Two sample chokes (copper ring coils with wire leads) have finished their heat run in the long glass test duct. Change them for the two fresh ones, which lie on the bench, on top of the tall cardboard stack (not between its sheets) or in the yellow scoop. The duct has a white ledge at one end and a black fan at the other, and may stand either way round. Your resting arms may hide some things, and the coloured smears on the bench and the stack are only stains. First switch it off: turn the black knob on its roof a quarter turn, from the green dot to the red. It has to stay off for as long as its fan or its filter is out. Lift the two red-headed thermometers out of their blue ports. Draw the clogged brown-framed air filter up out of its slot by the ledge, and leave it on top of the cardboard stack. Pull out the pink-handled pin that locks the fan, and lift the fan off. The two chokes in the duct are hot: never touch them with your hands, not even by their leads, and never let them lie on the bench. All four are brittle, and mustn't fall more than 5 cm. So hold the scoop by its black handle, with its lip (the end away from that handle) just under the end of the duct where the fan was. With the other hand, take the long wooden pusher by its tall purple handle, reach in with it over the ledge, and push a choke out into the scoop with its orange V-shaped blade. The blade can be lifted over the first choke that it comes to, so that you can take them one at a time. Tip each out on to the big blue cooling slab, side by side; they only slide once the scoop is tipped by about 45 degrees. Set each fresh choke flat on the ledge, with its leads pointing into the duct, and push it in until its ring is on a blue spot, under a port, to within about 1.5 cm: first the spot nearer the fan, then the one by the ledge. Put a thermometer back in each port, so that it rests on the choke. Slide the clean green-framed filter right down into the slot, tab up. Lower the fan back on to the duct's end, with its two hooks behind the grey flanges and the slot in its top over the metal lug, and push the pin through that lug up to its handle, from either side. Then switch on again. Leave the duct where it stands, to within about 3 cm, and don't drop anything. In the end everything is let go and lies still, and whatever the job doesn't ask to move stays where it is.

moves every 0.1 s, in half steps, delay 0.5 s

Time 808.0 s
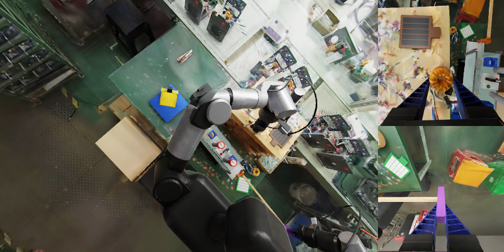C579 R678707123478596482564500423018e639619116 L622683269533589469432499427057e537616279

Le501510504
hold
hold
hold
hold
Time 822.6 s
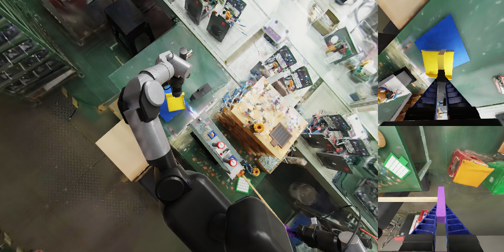C579 R678707123478596482564500423018e639619116 L514723323501599487475513596017e480618286

L524484473502480499490
L514490484502490499490
L511490489500492500490
L513488488500490500490
L513488488502492499490
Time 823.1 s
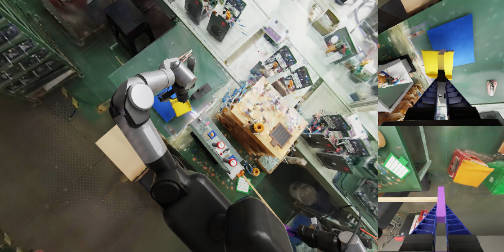C579 R678707123478596482564500423018e639619116 L521719315504599490453511588017e474615283

L511492489502494499490
L510492491502494499490
L510492493502494499490
L511492495501494498490
L509492495499496498490
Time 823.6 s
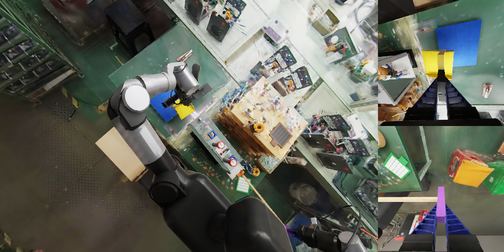C579 R678707123478596482564500423018e639619116 L524716310504600491443510582017e472615282

L507492496500496500490
L505494496
L506496498
L504498501
L502496501
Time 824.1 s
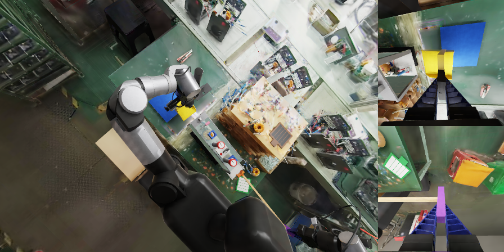C579 R678707123478596482564500423018e639619116 L526715308505600492438509578017e471615281

L502496501
L502498501
L502498501
L502498501
L502498501
L502498501
L502498501
L504498501
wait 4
L510498491
L516498483
L516500481
L510500485
L507500490
L507500494
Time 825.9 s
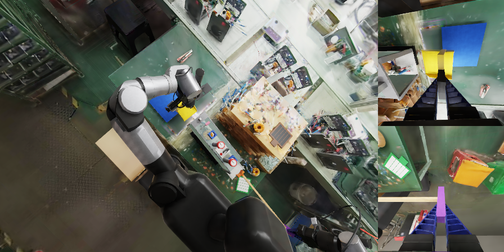C579 R678707122478596482564500423018e639619116 L527715307505600492437509577017e471614281

L507500494
L506500492
L506500492
L506500492
L507498494
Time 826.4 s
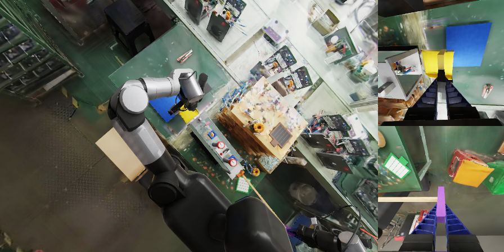C579 R678707122478596482564500423018e639619116 L530715304505600492437509577017e472614281

L505498496
hold
hold
hold
R480500524
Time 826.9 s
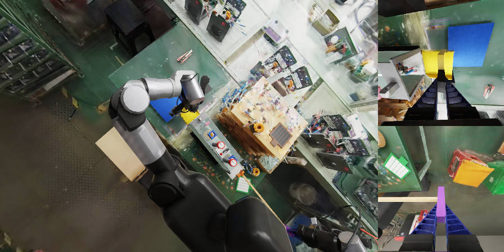C579 R678707122478596482564500423018e639619116 L531715302505600492437509577017e472614281

R461500546
R466498543501500502490
R468498540
R460500551
R469498544
R468498542
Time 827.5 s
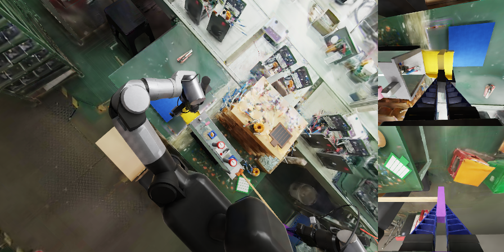C579 R675707125478596482563500422018e639619116 L532714301505600492437509577017e473613282

R462498550
R468498542
R468500542
R461500552
R467498546
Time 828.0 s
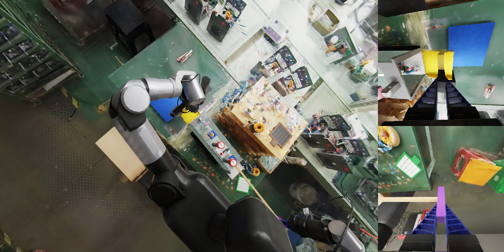C579 R666707136477596482563500422018e638617116 L532714301505600492437509577017e473613282

R467498545
R460500551
R467498545
R468498542
R461498552
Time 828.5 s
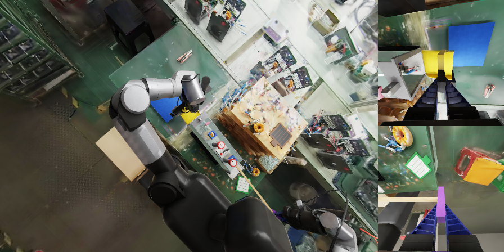C579 R657707147477596482562500422018e639617117 L532714301505600492437509577017e473613282

R467498545
R468498542
R460498551
R467498545501496498490e505488532
R476490534493498491490e503482541
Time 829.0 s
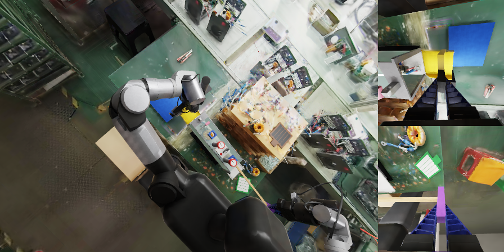C579 R648707158477596482562500422018e640616121 L532714301505600492437509577017e473613282

R475484530484500488490
R472484535487496491490
R474490532492498494490
R469498538
R466504543
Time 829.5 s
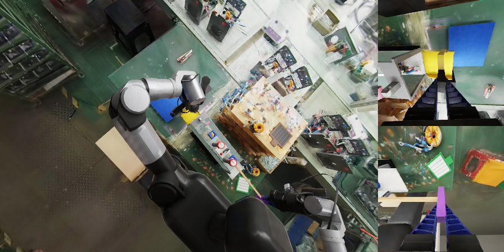C579 R639706169479596481563498422018e642615129 L532714301505600492437509577017e473613282

R463506548504498501490
R463506548
R463506546
R465504547502500501490
R465504547
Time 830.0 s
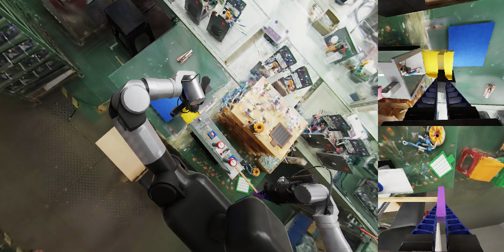C579 R632704177485595472562488423018e643613141 L532714301505600492437509577017e473613282

R466506549505500503490
R466506549
R465506547
R467506545
R471504537504500501490
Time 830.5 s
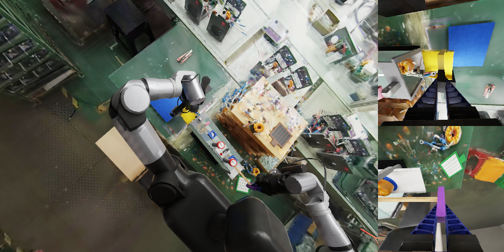C579 R623706188484595474563489423018e642613152 L532714301505600492437509577017e473613282

R478504531
R487500520
R488500518
R488500518
R488500518
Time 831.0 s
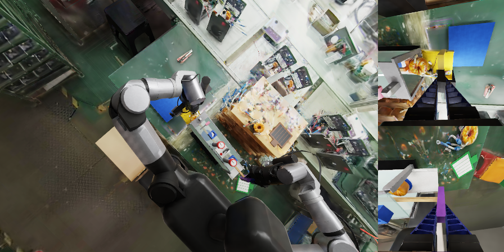C579 R614708199483595475563491423018e641615162 L532714301505600492437509577017e473613282

R490500515
R490500515502502501490
R490500515
R490500515
R491500513
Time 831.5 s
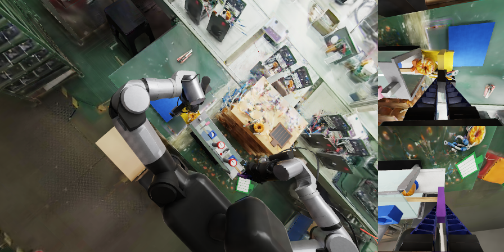C579 R611709203483596476563492423018e640615166 L532714301505600492437509577017e473613282

R496500507
R497500505
R497498505
R499498504
R499500504
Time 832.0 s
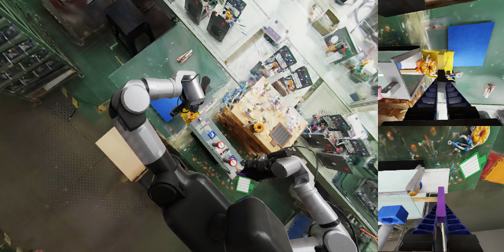C579 R609709206483596476563492423018e639616168 L532714302505600492437509577017e472614281

R497500505
R497498505
R499498504
R499500504
R497500505
R497498505
R499498504
R499500504
R499500504
R499498504
R499498504
R499500504
R499500504
R499498504
R499498504
R499498504
R499500504
R499500504
R499498504
R499498504
R516498483 L486504516497500497490
R534498459 L470508535494500493490
R545498444 L460512549494502493490
R544498440501500502490 L460512544495506495490
R529500461 L473508530
R528498459501500502490 L480508516500514500490
R538496450503498503490 L485508506502528499490
R537496452 L485508506502522501490
